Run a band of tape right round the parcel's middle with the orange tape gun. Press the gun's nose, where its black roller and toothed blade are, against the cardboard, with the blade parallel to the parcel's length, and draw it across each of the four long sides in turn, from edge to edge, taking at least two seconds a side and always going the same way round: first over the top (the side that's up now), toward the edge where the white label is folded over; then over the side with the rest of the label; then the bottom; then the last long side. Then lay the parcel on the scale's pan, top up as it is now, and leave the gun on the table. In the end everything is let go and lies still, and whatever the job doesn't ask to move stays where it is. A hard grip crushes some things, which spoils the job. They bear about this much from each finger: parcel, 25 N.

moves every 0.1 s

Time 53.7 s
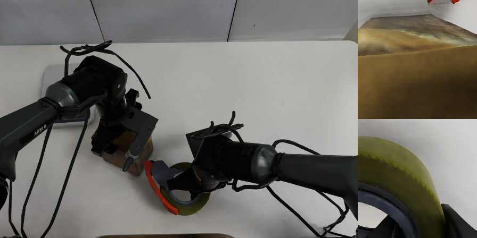C565 R510672295499600503597501523028 L465663319497600494453494412081

R485506498499485497490 L507494514506532497500
R489506498498487496490 L508494515506526497500
R489506498498488496490 L508494515507523497500
R490506497498489496490 L508494515507520497500
R492507496498491496490 L508494515507517497500
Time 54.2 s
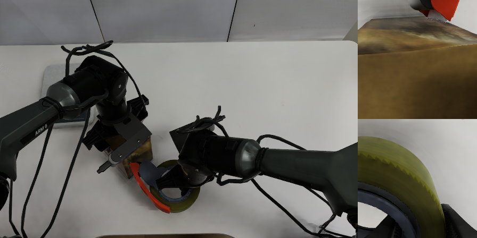C565 R505672297498600504594500534028 L465663319497600494427494432081

R493507495498491496490 L507494515507515497500
R494507495498491496490 L507494515507513497500
R496506494498492496490 L507494515507510497500
R498506495498493497490 L507494515507506497500
R499507496498495497490 L507494515507503497500
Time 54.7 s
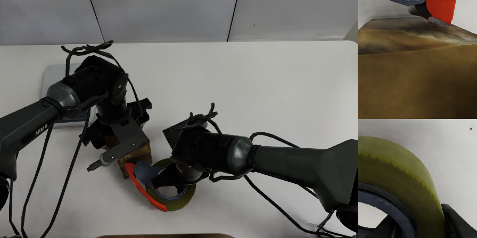C565 R502672299499600504592500538028 L465663318497600494418494443081

R499507495498495497490 L507494515507501497500
R500507494498496497490 L507494515507501497500
R500507493498496497490 L507494514506501497500
R500506493498496497490 L505495511505500498500
R501506493498496497490 L502497507503500499500
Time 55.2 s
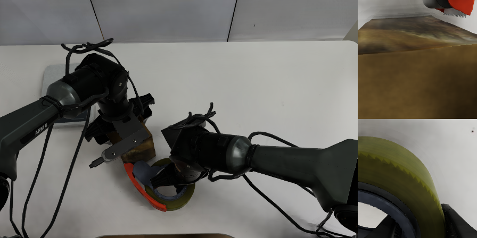C565 R502672299499600504592500539028 L467662322500600499417499444081

R501507493498496497490 L500498503
R501506494498497497490
R501504495499497498490
R500501496
R499500497
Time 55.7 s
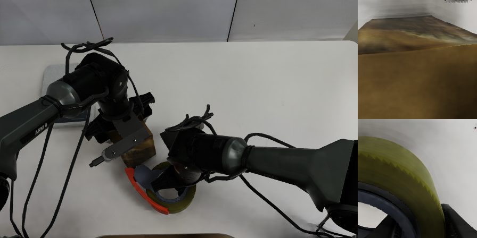C565 R502674298501600502591498542028 L467662322500600499417500444081

hold
hold
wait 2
R503500508
R505500515500501499490
R505500516
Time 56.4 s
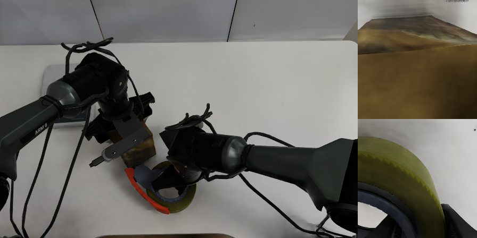C565 R503674299502600502590498543028 L467662322500600500417500444081

R502500517 L500500499
R498500516 L500501499
R496500514
R496499512
R499500511 L500503500
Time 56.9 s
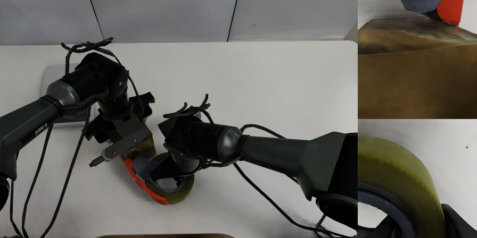C565 R501674303502600502590497543028 L467662322500600500417499444081

R500500512 L500504499
R503500511 L500505499
R506499511 L500506499
R505499508 L500506498
R503499507 L499506497
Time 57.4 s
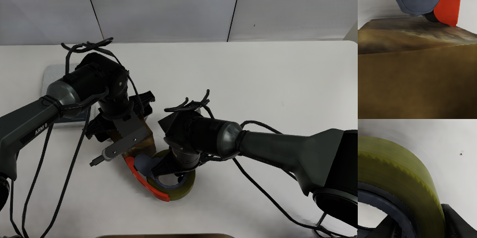C565 R502674306503600502589497545028 L467662323500600501417501444081

R503499505501503501490 L499506496
R502499505501503501490 L499506496
R502499505501503501490 L499505497
R502499505501503501490 L500503498
R502499504501503501490 L500502498
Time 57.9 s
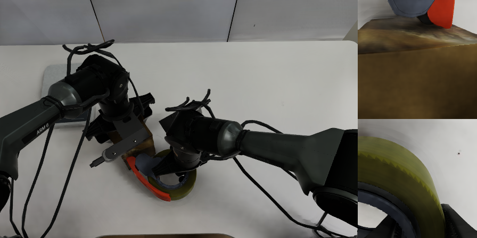C565 R503674306503600501590496544028 L467663323499600500417500444081

R501498504
R500498503
R499498503
R498499502
R498499502
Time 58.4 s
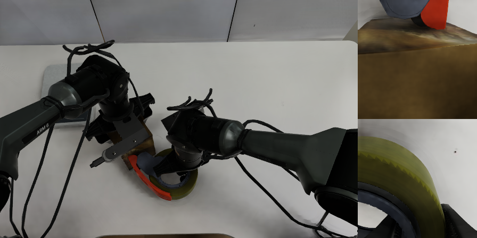C565 R504674306504600501590496542028 L467663323500600500417500444081

R498499502
R498499502
R498499502
R498499502
R500499504
R503499506
R506499507
R507499508
R508500508
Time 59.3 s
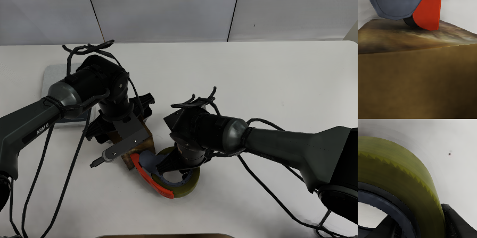C565 R505674307503600502590497543028 L467663323500600500417500444081

R508500508
R508500508
R509500508
R509501508
R509501508
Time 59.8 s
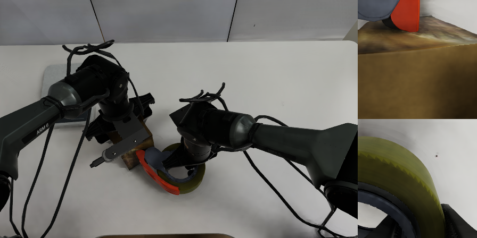C565 R508674310503600502590497544028 L467663323500600500417500444081

R508501508
R508501508
R508500508
R508500507
R508501507
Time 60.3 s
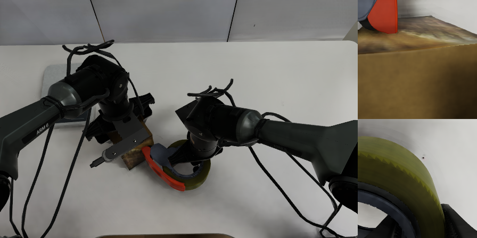C565 R512674312503600502590497544028 L467663323500600500417500444081

R508501507
R508501508
R508501508
R508501507
R508501507
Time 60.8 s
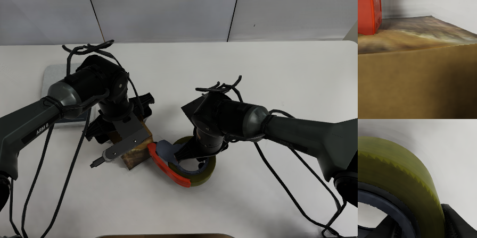C565 R515674314503600502590497543028 L467663323500600500417500444081

R508501507
R508500507
R508500507
R507500507
R508501504
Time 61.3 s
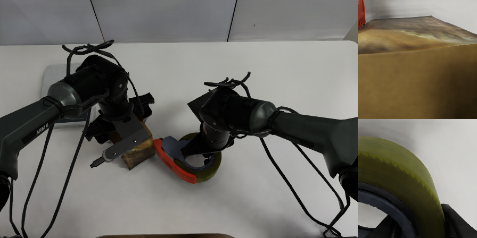C565 R518674317502600502591497542028 L467663323500600500417500444081

R509501502
R514503491
R517505482497497497490 L500499502
R516506480496496497490 L500499503
R513505482497496497490 L500498503
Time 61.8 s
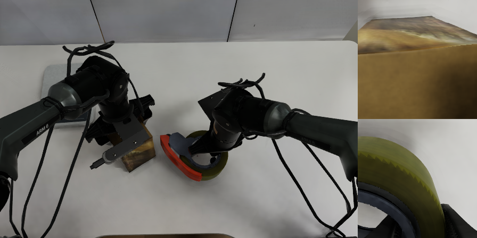C565 R522673316500600504592498539028 L467663321500600499417499444081

R511505484497496497490 L500497504
R510505485497496497490 L500496504
R509505485497496497490 L500495505
R509505485497496497490 L501494505
R509504485497496497490 L501493506
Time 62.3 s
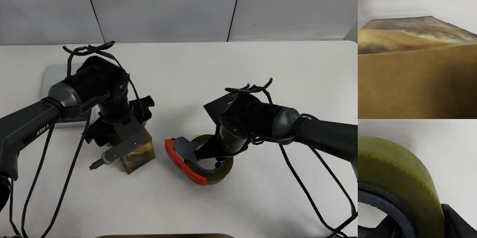C565 R525673314500600504592498539028 L467663321499600497417498444081

R508504486497496497490 L501493507
R506505488497496497490 L501493507503500499500
R504505490497496497490 L502493508503500498500
R503505490497496497490 L502493508503500498500
R504505490497496497490 L502493508503500498500
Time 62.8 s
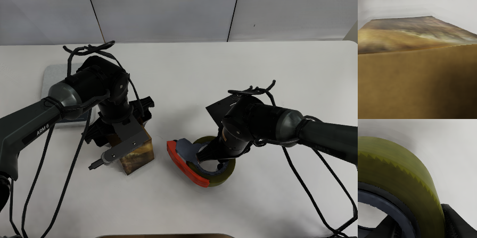C565 R526673313500600504592498539028 L467663320499600497417497444081

R504505491497496497490 L502494508504499499500
R503504492497497498490 L501495507503499499500
R502503494498497498490 L501496505
R502502495498498498490 L500497505
R501502496 L499498503
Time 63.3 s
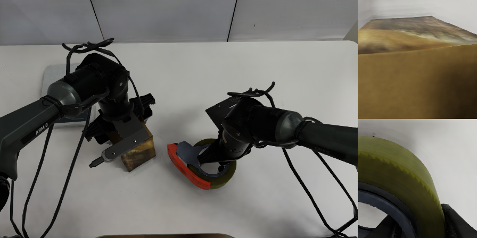C565 R527673312501600503591498541028 L467662322500600499417499444081

R501502497 L499499502
R501501498
hold
hold
hold
